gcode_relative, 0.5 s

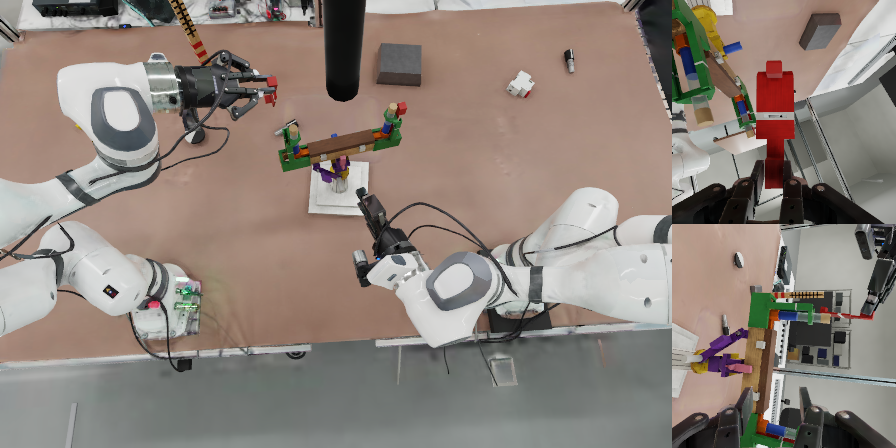R 115 -64 386, 90 36 -25, 21 14 97, 44. L 328 126 515, 29 -87 -39, 93 16 33, 18. Camera -177 11 1164, 29 -1 -96, -6 -100 0

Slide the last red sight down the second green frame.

T1 G91 G1 X0.0 Y0.0 Z0.0 A0.0 B0.0 C0.0 S44.0
T2 G91 G1 X-40.1 Y-14.7 Z14.1 A-6.7 B11.9 C-1.0 S0.2
